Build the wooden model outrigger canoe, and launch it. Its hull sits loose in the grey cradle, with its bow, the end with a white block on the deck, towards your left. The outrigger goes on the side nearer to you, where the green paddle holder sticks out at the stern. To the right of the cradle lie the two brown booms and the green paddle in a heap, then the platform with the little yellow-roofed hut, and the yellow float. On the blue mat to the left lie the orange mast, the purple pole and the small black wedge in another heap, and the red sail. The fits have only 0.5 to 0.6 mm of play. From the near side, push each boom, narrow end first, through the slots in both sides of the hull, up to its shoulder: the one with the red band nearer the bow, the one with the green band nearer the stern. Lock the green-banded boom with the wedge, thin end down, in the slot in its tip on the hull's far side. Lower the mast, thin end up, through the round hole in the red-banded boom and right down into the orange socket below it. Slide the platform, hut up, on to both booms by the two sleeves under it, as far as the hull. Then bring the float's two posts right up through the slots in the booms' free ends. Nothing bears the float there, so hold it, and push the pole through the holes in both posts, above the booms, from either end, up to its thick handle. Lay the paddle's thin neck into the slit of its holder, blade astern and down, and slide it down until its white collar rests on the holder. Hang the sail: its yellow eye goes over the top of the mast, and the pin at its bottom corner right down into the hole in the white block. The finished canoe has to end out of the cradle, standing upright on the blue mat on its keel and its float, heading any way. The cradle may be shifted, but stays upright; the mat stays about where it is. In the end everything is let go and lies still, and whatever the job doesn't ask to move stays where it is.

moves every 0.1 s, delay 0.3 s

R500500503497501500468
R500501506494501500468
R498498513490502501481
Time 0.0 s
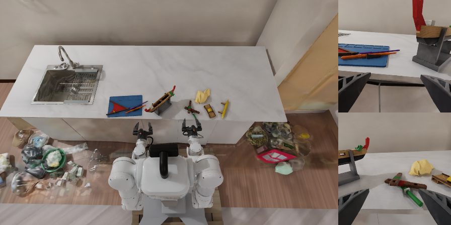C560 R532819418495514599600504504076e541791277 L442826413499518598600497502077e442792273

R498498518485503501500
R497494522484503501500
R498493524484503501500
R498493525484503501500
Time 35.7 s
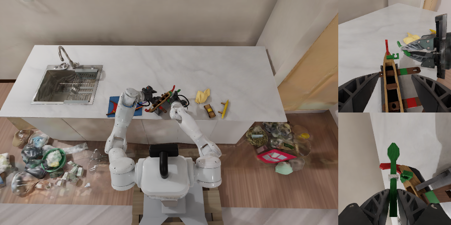C560 R497795459484543589482587455009e555782339 L472783448565560547559500419049e412770345

R494500504500505507491
R493500503500505507491
R495500502500503505491
R495501502500503505491
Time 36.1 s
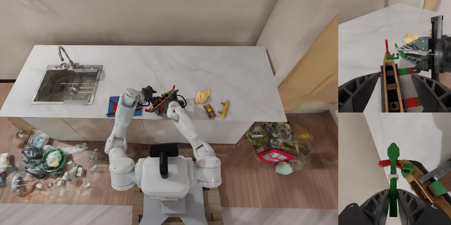C560 R494794461486541590470585456009e547784338 L472783448565560547559500419049e412770345

R496500503500504505491
R496501501499502504491
Re492502497
Re495502497
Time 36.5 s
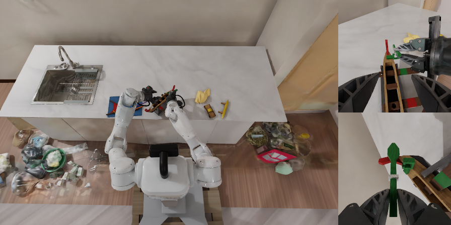C560 R492794462488540591462583458009e543784338 L472783448565560547559500419049e412770345

R500502499
hold
hold
hold
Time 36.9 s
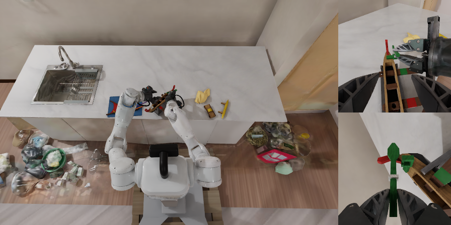C560 R492794462487540591460582458009e541785337 L472783448565560547559500419049e412770345

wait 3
R500500499
R501501498501500500491
R499504497
R498506497
R496506497
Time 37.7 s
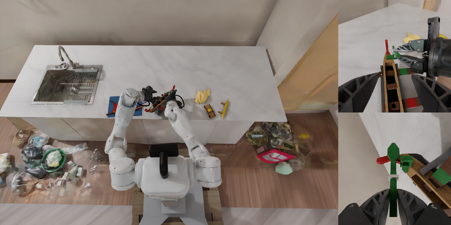C560 R492794462487540591460582458009e541785337 L472783448565560547559500419049e412770345

R496505497
R496506497
R496506497
R495507496
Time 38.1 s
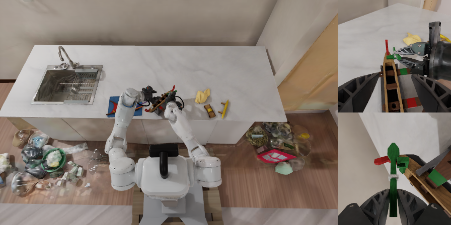C560 R492796461487540591460582459010e540786336 L472783448565560547559500419049e412770345

R495507496e493503495
R499505500e494502496
R503504502
R504505503
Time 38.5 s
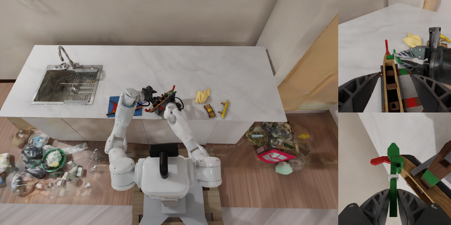C560 R491798460488539591461582459010e540786334 L472783448565560547559500419049e412770345

R504505504
R505505504
R504503504
R500500500
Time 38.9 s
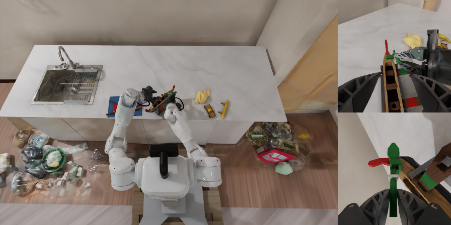C560 R492800461487540591460582459010e539787334 L472783448565560547559500419049e412770345

R500500500
hold
hold
hold
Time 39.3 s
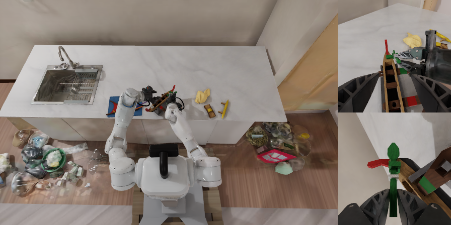C560 R492800461487540591460582459010e539786334 L472783448565560547559500419049e412770345

R499499499500499501491
R498498497
R500500499
R502503502
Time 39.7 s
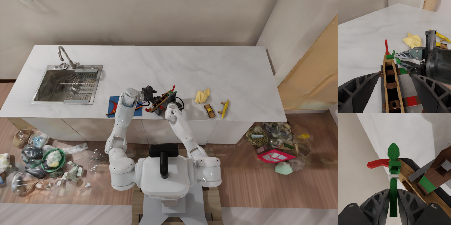C560 R492800461487540591460582459010e539787334 L472783448565560547559500419049e412770345

R504504504
R504502504
R504502504
R504503504
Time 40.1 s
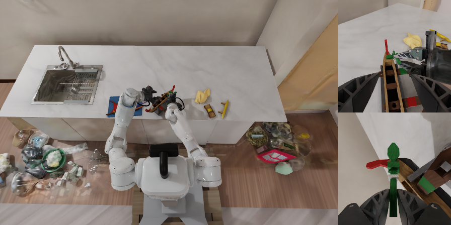C560 R492801461486540591460581458010e539787334 L472783448565560547559500419049e412770345

R504504504
R503503503
R502502502
R502501501
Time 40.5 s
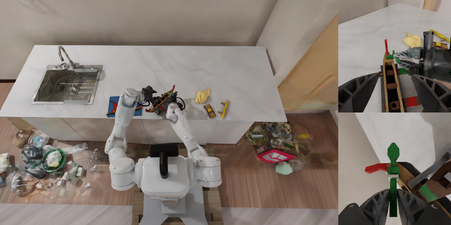C560 R494802463486539591460582458010e539786334 L472783448565560547559500419049e412770345

R500500500
hold
hold
hold
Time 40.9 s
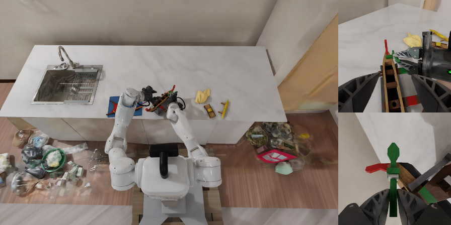C560 R494802463486539591460582458010e539786334 L472783448565560547559500419049e412769345

R500500500500500500514 L493504501499501503496
R500500500500500500510 L487508501499501505500
R501498496500500500507 L475514503499501509500
R501497492 L469518502498502512500
R501497492 L470516503498501511500
R501496487 L471515503498501511500
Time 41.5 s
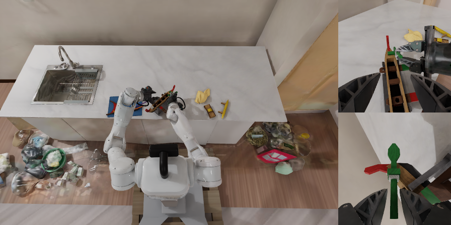C560 R494802463486540591460581458019e540787334 L468786447562565545557503418046e410767345

R502493482500499499500 L469518502498502512500
R502493481500498498500 L468517503498502512500
R502494486499496495531 L469519502497502512500
R501494490499495492531 L469520503498502512500
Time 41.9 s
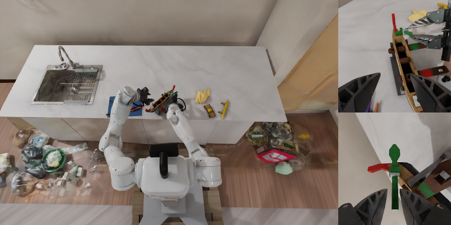C560 R495800458486540591460582458019e542788332 L456793448551575541553510416046e405762347

R501492493500495492519 L470520503498502511500
R500491496500493491500 L473524501498501509500
R501492498499492490500 L475527501498501509500
R501492499499492490500 L477529501498501508500
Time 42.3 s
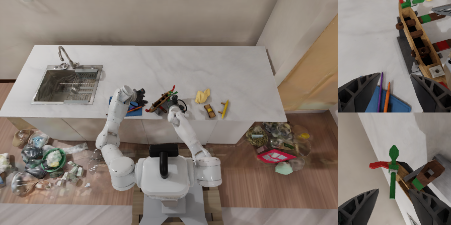C560 R495798453484543589470584455049e548788331 L444801448539584537548515414046e403759348

R500491499499492489500 L479530502498501508500
R500491499500491488500 L481531502499501508500
R500491500500491490500e510493508 L484528501499501506500
R501492499500490488500e510492508 L487523499499500505500
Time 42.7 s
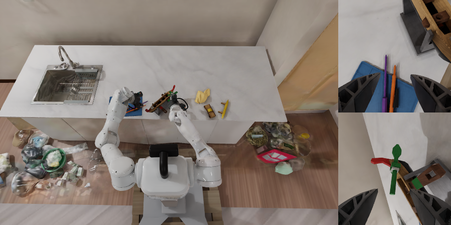C560 R496796452481548586487585450049e554785334 L435812449530589534544519412046e403758348

R500491498499488487500 L489519499499500504500
R501489499499487486500 L494511499
R501488499500487485500 L497505500
R500489499501486485500
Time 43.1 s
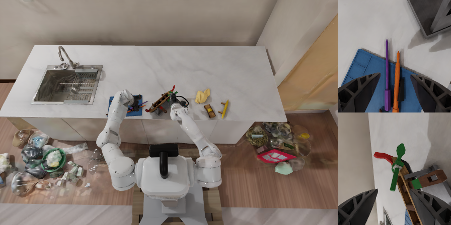C560 R495794451477553582510585448049e559781339 L429821449523592533542521412046e405758349

R500489499500486486500
R501490499500486487500
R501489499501485487500
R502491498501485487500
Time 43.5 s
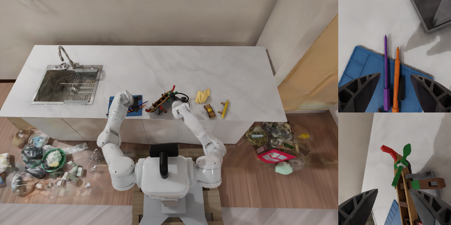C560 R495791449472559576537580452049e564775344 L429823449523592532542521411046e405759349

R502491498501486487500
R502491499500485487500
R501491499501485488500
R502490500502485488500e504488507
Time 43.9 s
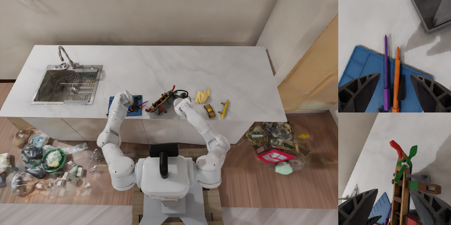C560 R495788448468563570560571464049e568769348 L429823449523592532542521412046e405759349

R501492498501484488500
R501491498501484489500
R502490499502484490500
R502491499502484490500
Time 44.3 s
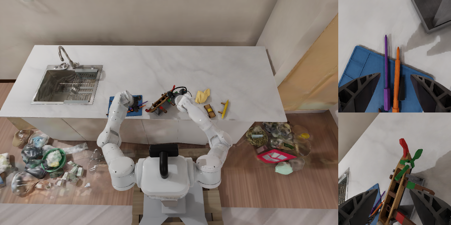C560 R495785447463568563578559481049e571764351 L429823449523592532542521412046e405759349

R502491498502484490500
R501491498502484490500
R501491499502484491500
R500491498502483491500
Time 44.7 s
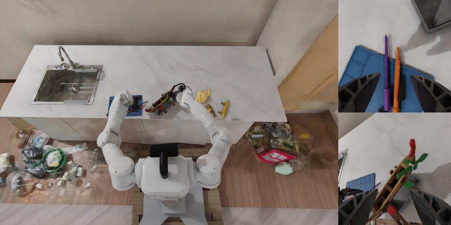C560 R495782446460573556588547502049e573758354 L429823449523592532542521412046e405759349

R501491498503483491500
R502491499503483492500
R502492499503483493500e508475507
R502492499503483493500e514460508
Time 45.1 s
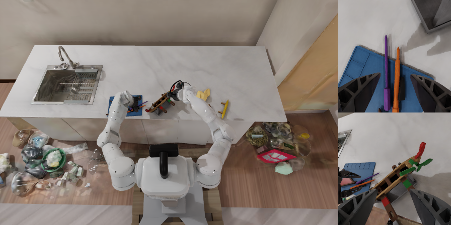C560 R495779445456576548590535526049e574751357 L429823449523592532542521412046e405759349

R505491499503482491500
R507489500504482491500
R507489500505483492500
R506490500504483493500
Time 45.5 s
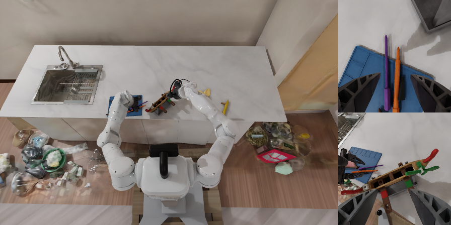C560 R494777443451579538582526550049e576740360 L429823449523592532542521412046e405759349

R504491499503483494500e497467504
R503490500504483494500
R502490499505482495500
R501491498504482496500
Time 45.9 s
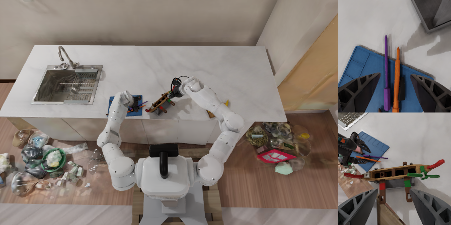C560 R495773442449581530568516571049e577725362 L429823449523592532542521412046e405759349

R502492498504482495500e489473503
R501491498504483496500e488475503
R502491499504483496500
R502495500503489497500
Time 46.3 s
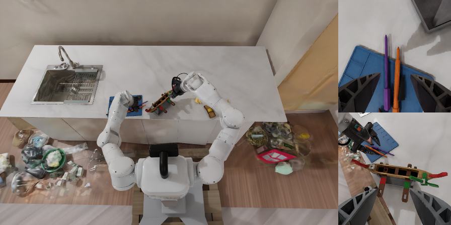C560 R495770441447582520547508588049e574715363 L429823449523592532542521412046e405759349

R501496499503490498500
R500494497503485498500
R501495499502488498500
R500496500502492499500
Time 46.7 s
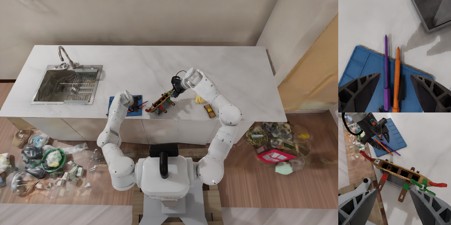C560 R496767440446583514528502596049e570709364 L429823449523592532542521412046e405759349

R500499499501496500500
hold
hold
hold
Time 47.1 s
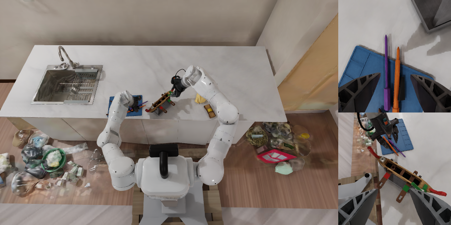C560 R496766440445583509515499599049e568708365 L429823449523592532542521412046e405759349

L500501500499499503482
L500502500497499505482
L502503499495499509490
L501504500494498513500
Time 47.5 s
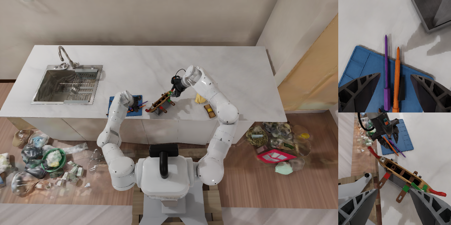C560 R496766440445583509515499599049e568708365 L428823449521592532542521412039e406758350

L503505500494498515500
L502506500493497515500
L501510501494498511500
L499513503496499508500
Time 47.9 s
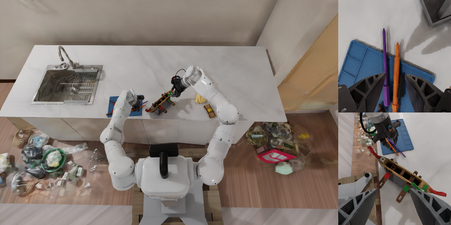C560 R496766440445583509515499599049e568708365 L428825449504597525541521411029e412755355

L496515502498499504500
L498515502
L498511501
L500506500
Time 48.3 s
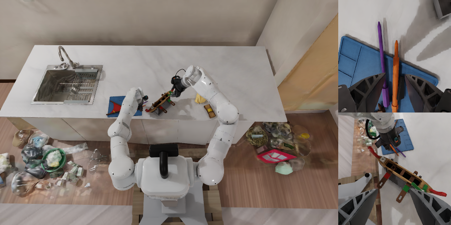C560 R496766440446583509515499599049e568708365 L429830450492598519540520410029e422752360

L500502500500499500471
L500500500500500500471
L501500500500500500485
L501500500500500500492
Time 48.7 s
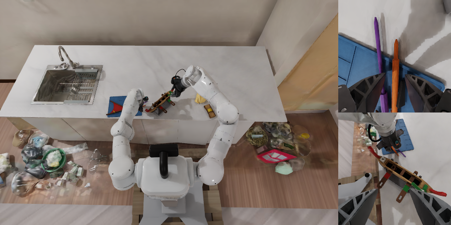C560 R496766440446583509515499599049e568708365 L428833450492598519540520411016e425752361

L500500500500500500492
L500500500500500500492
L500496500
L500492500
L501482500502499498492
L502473501503499497492
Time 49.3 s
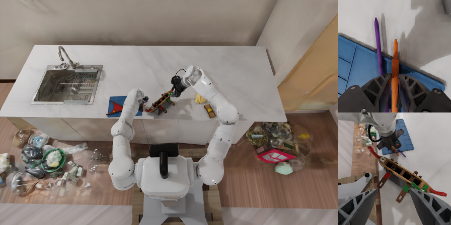C560 R496766440446583509515499599049e568708365 L428832450492598518540520411009e424752361

L508468501507498493492
L513466502510496489492
L514466502511495488492
L515465502512495487492
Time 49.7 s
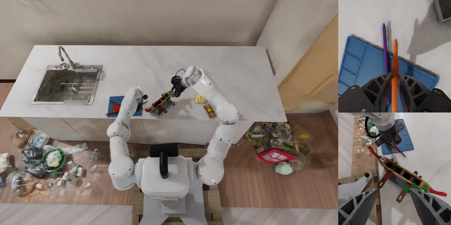C560 R496766440446583509515499599049e568708365 L430822451496597523544523413009e417753358

L516465501512495487492
L514465501512495487492
L516465501512495487492
L514465501512495487492
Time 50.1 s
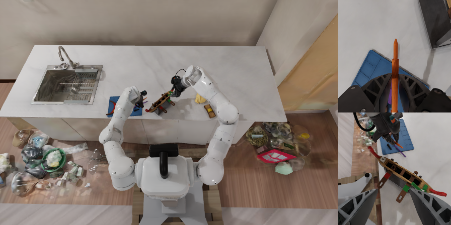C560 R496766440446583509515499599049e568708365 L436808452510591540555528421009e407757351

L515465500512495487492
L513465501512494486492
L515465499512495486492
L516466498512495487492
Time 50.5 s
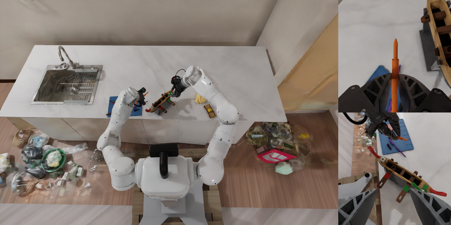C560 R496766440446583509515499599049e568708365 L442793453522579557566531431009e405764345

L516468493512495487492
L517469489511495486492
L516475487511495486492e530531479
L516478487511494487492
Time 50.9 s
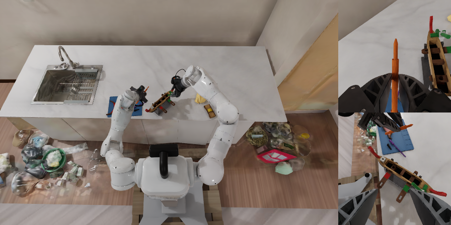C560 R496766440446583509515499599049e568708365 L448778453530563572576530442009e410773339

L517491489511494487492
L518499491512495487492
L518509491510495486492
L517510492510495486492
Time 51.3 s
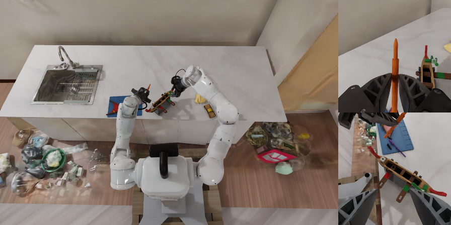C560 R496766440446583509515499599049e568708365 L455768449533543584585525454009e422784330

L517511493510495487492
L514511493508495489492
L511510494505497492492
L508507495505497493492
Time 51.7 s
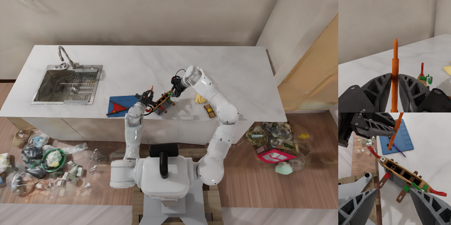C560 R496766440446583509515499599049e568708365 L462770447533521592592516464009e437792318

L507506497505497494492e519501485
L508508497503498494492
L506507498503498495492
L504506498502499496492
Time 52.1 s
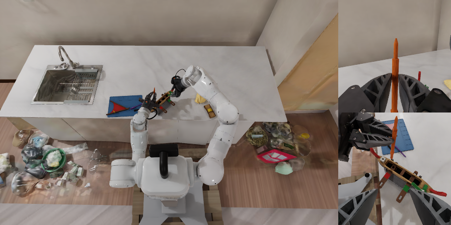C560 R496766440446583509515499599049e568708365 L467772445530509595595510469009e446794310

L505506497502499496492
L505504498504498496492
L505505498502499497492
L503505499
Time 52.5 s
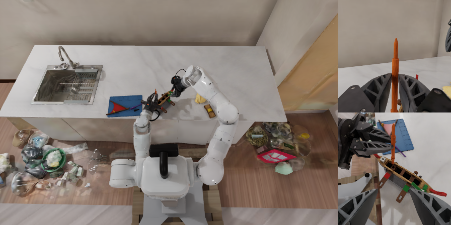C560 R496766440446583509515499599049e568708365 L468773445528502596596505471009e451794307

hold
hold
hold
hold
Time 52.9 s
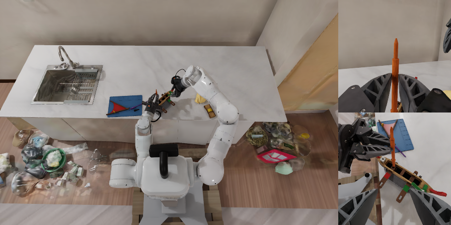C560 R496766440446583509515499599049e568708365 L470774445528500596596504472009e453794305

L498503500498500500492
L495504501
L495501501
L497502501
L499505501
L499508500
L498509500
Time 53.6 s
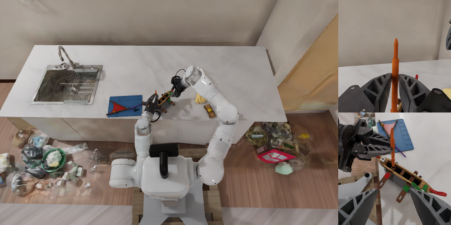C560 R496766440446583509515499599049e568708365 L469775445528501596596503472009e452794305

L498509500
L498508500
L499509500
L499509500
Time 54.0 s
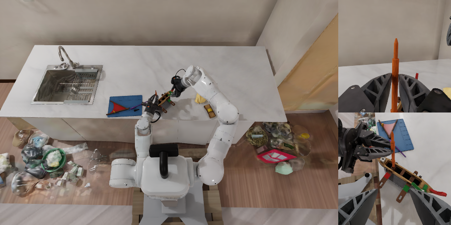C560 R496766440446583509515499599049e568708365 L468778445528501596596503472009e452795304

L499509500e493501499
L498509500e493501499
L499511500
L499511500
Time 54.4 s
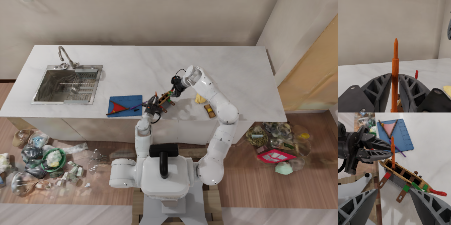C560 R496766440446583509515499599049e568708365 L468780445528500596596502472009e452795304

L498508500
L498509500
L498509500
L499509500
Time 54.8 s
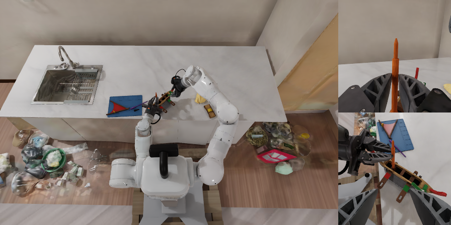C560 R496766440446583509515499599049e568708365 L468784445528501596596503472009e450795303

L499509500
L499509500
L499506500
L499503500
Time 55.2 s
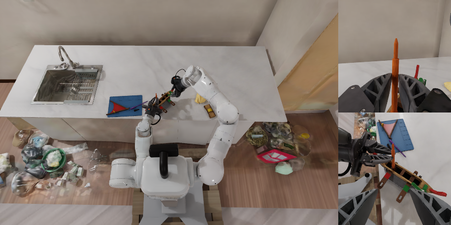C560 R496766440446583509515499599049e568708365 L468787445528501596596503472009e450795303

hold
hold
R498501499502502501477 L499501500499500500516
R497502497504504503477 L500501500499500500516
